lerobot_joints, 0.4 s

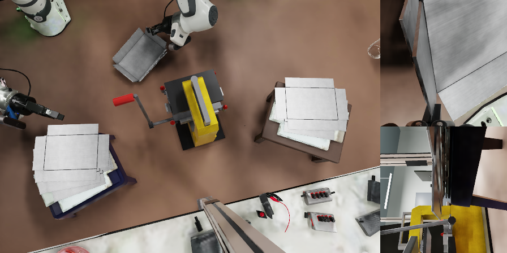R joints -12 24 -12 -138 100 88 -73, 531 -471 174, 52 85 0, 0 0 -100, 31. L joints -36 31 -28 -124 -90 148 1, 182 -69 61, -39 -70 -60, 54 -70 46, 3. Camera 872 -43 1078, -20 5 -98, 23 97 0
{"right_j1.pos": -12.4, "right_j2.pos": 24.4, "right_j3.pos": -12.2, "right_j4.pos": -138.2, "right_j5.pos": 99.6, "right_j6.pos": 87.9, "right_j7.pos": -73.2, "right_grip.pos": 35, "left_j1.pos": -36.1, "left_j2.pos": 31.3, "left_j3.pos": -27.6, "left_j4.pos": -123.8, "left_j5.pos": -90.5, "left_j6.pos": 148.1, "left_j7.pos": 0.5, "left_grip.pos": 3}

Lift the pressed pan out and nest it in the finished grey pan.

{"right_j1.pos": -12.1, "right_j2.pos": 26.5, "right_j3.pos": -11.8, "right_j4.pos": -134.5, "right_j5.pos": 100.6, "right_j6.pos": 88.2, "right_j7.pos": -71.6, "right_grip.pos": 35, "left_j1.pos": -36.1, "left_j2.pos": 30.8, "left_j3.pos": -27.5, "left_j4.pos": -124.1, "left_j5.pos": -89.7, "left_j6.pos": 148.2, "left_j7.pos": -0.7, "left_grip.pos": 18}
